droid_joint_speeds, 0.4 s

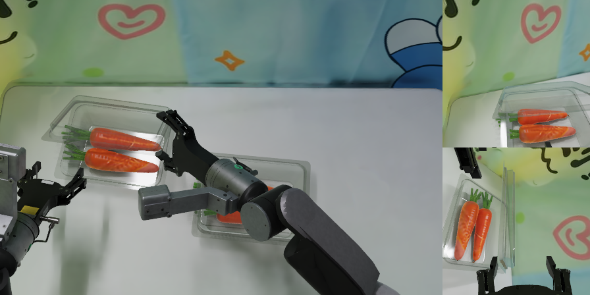R joints 21 4 -41 -97 -50 23 39, 503 140 184, 68 61 -41, 61 -15 78, 70. L joints 9 20 -20 -117 2 54 -41, 463 332 153, 78 -19 -59, -26 -97 -3, 70. Camera 174 66 988, 35 -3 -94, -8 -100 0

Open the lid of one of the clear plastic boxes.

[0.05, -0.04, 0.31, 0.18, 0.69, -0.09, -0.10, 0.00, 0.00, 0.00, 0.00, 0.00, 0.00, 0.00, 0.00, 0.00]
